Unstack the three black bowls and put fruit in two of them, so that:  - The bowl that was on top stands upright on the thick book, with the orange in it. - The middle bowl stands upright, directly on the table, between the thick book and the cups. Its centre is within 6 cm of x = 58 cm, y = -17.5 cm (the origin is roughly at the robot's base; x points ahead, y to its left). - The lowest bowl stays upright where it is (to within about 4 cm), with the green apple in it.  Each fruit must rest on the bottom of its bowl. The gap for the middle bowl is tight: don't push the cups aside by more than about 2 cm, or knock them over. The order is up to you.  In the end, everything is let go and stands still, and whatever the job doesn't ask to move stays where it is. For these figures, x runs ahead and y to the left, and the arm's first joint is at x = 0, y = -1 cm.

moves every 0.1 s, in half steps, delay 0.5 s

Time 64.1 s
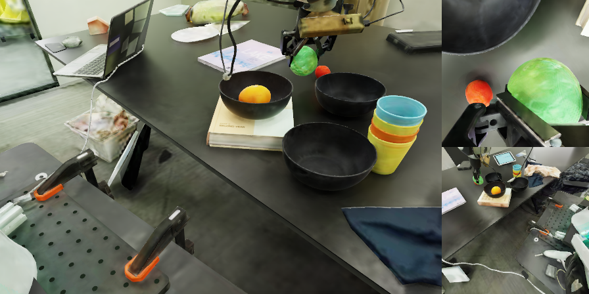C537 R560578452500595531400503491069e494478341

R531502452502496504490
R541512447502496504490
R535506459
R530528470
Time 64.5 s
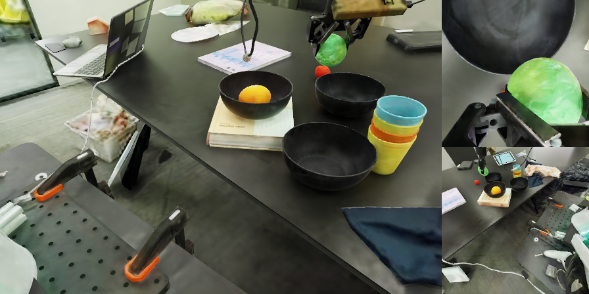C537 R572572438499596530400502492069e498470334

R524548482
R520562490504498504490
R520550500506500502490
R524542510508500500490
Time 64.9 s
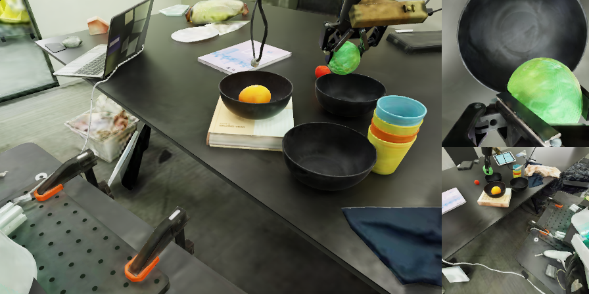C537 R577575430499596529400501491069e500471331

R524532514508500498490
R524526518508500498490
R524522518506500498490
R524516518506500498490
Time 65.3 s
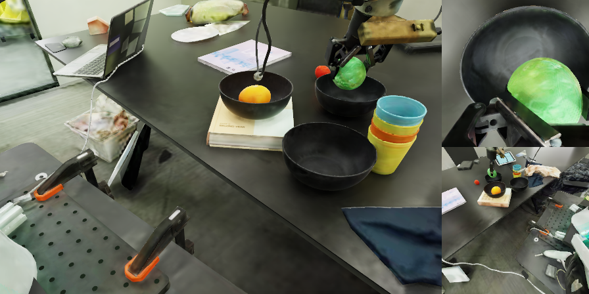C537 R578584425496596527400499490069e502475330

R522512520506500498490
R520508520506500498490
R520508522506500496490
R520506522506500496490
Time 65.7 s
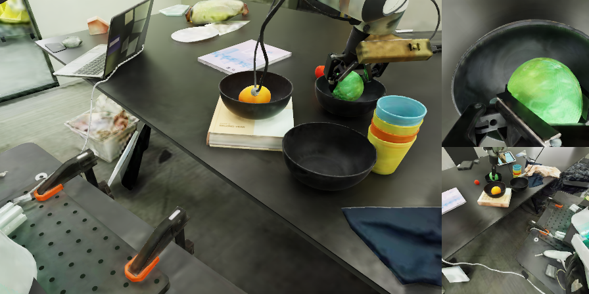C537 R578590424496596528400498490069e503479330

R520508520506500496490
R520502520506500496490
R520498518506500496490
R518498516
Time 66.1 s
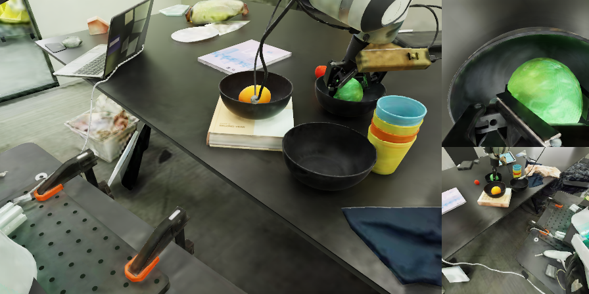C537 R579594424495596528400498490069e504483330

R516498516
R516498516
R516498516
R514498514
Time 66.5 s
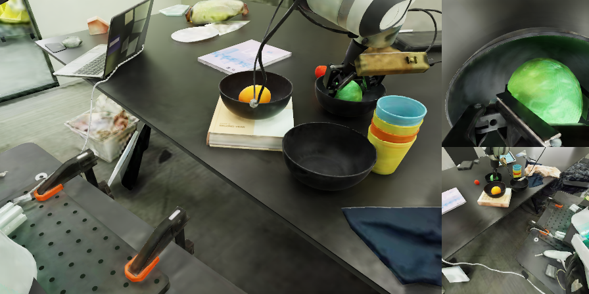C537 R579595424496596529400498490069e504484331

R512498510
R508498506
R504496502
hold
hold
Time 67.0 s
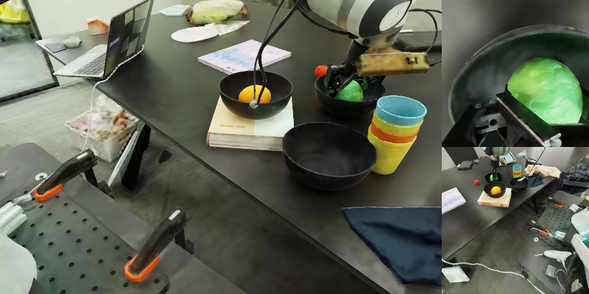C537 R580595426497595530400499490069e503485331

hold
hold
hold
hold
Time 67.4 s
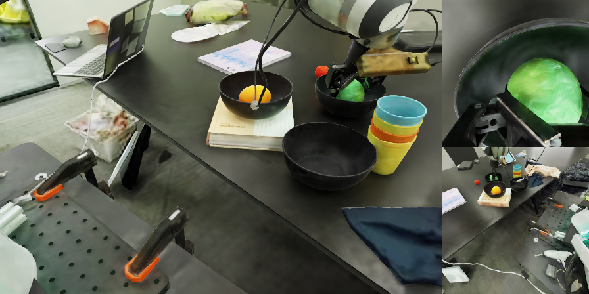C537 R581595427497595531400500490069e503487332

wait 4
R498496498498500502520
R498496498498500502520
R498496498498500502520
R498498498498500502513
R498466488
R498434476
R499394462
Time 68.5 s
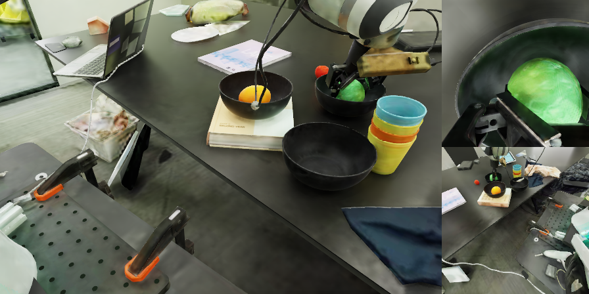C537 R582595427498595531400501490076e503487332

R495368446
R487370442
R479382442
R471426456
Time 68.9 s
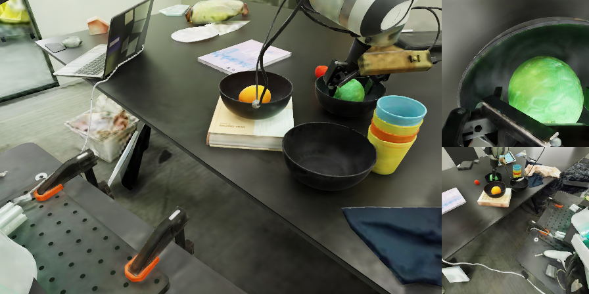C537 R582592427498595531400501490089e503484331

R468468470
R470498480
R474510488
R480510492
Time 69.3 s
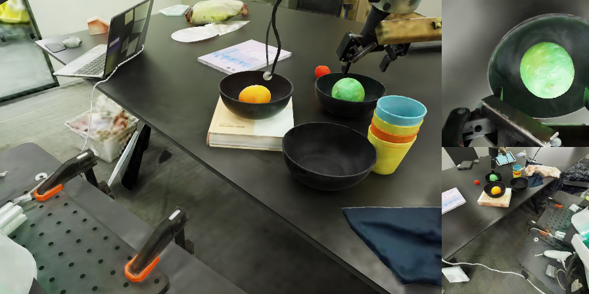C537 R586573422499595531400502492089e503472327

R486506494
R490500496
R496498498
hold
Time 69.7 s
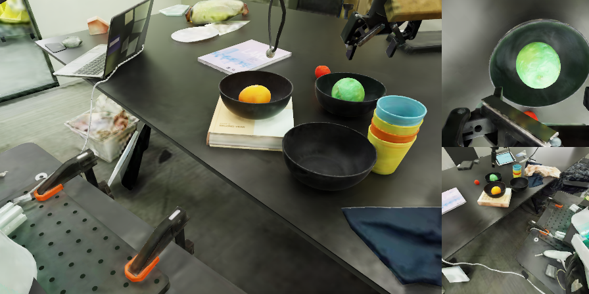C537 R584568419498595530400500491089e502464324

hold
hold
hold
hold
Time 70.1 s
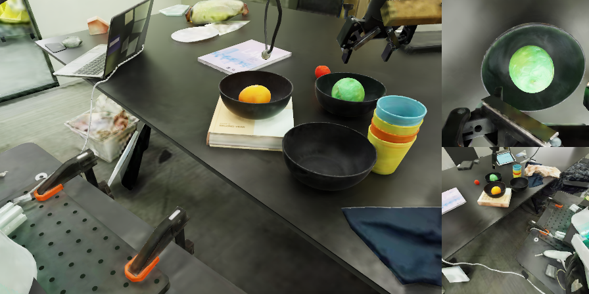C537 R582569418496595530400499490089e502464324

hold
hold
hold
hold
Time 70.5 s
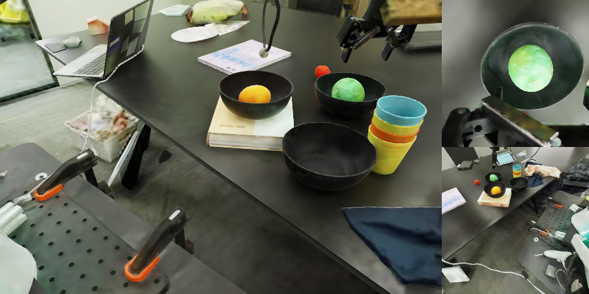C537 R582569418496595530400499490089e502463323

hold
hold
hold
hold
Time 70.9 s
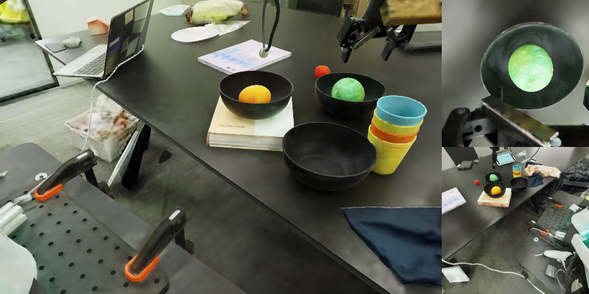C537 R582569418496595530400499490089e502463323

hold
hold
hold
hold
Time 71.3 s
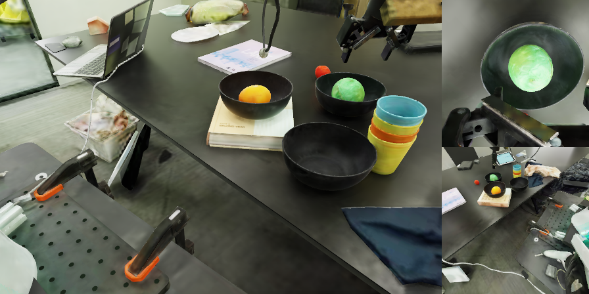C537 R582569418496595530400499490089e502463323

done
